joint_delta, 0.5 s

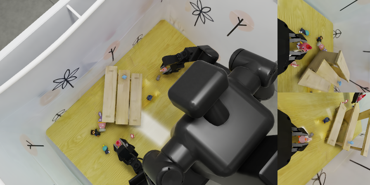R joints 27 -16 5 -121 39 31 63, 293 -174 70, 30 47 -83, 89 -46 7, 27. L joints 63 25 0 -122 21 4 11, 191 288 69, 78 -3 -62, -4 -100 1, 34. Camera 101 225 1349, 16 -16 -98, -72 -69 0

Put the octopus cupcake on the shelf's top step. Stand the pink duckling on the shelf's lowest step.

R528517487540360394371496 L540528513352508601535497
